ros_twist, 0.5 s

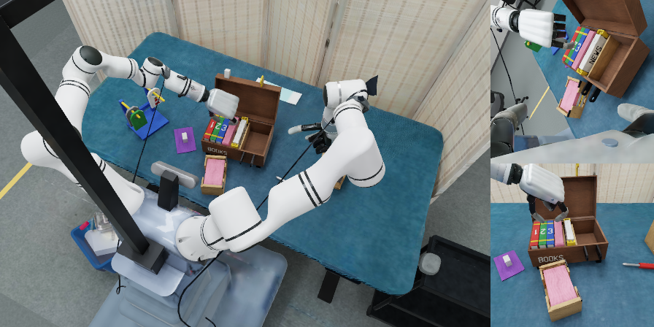R 423 -226 272, -4 85 -52, 53 -43 -73, 94, tips -5 70 143, -12 152 152, -15 87 76, -34 78 72, -51 80 66. L 458 58 146, -3 2 -100, 18 -98 -2, 32, tips 2 91 125, 21 121 149, 21 87 84, 37 78 73, 54 80 67. Camera -237 -341 1155, 48 22 -85, 42 -91 1

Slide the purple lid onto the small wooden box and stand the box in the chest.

right_twist: {linear: {x: 0.000, y: 0.000, z: 0.000}, angular: {x: 0.00, y: 0.00, z: 0.00}}
right_gripper: {position: 0.100}
right_thumb: {thumb_x: 0.000, thumb_y: 0.000, thumb_z: 0.000}
right_index: {index_x: 0.000, index_y: 0.000, index_z: 0.000}
right_middle: {middle_x: 0.000, middle_y: 0.000, middle_z: 0.000}
right_ring: {ring_x: 0.000, ring_y: 0.000, ring_z: 0.000}
right_little: {little_x: 0.000, little_y: 0.000, little_z: 0.000}
left_twist: {linear: {x: 0.026, y: 0.103, z: -0.007}, angular: {x: 0.01, y: -0.14, z: 0.20}}
left_gripper: {position: 0.038}
left_thumb: {thumb_x: 0.000, thumb_y: 0.000, thumb_z: 0.000}
left_index: {index_x: 0.000, index_y: 0.000, index_z: 0.000}
left_middle: {middle_x: 0.000, middle_y: 0.000, middle_z: 0.000}
left_ring: {ring_x: 0.000, ring_y: 0.000, ring_z: 0.000}
left_little: {little_x: 0.000, little_y: 0.000, little_z: 0.000}
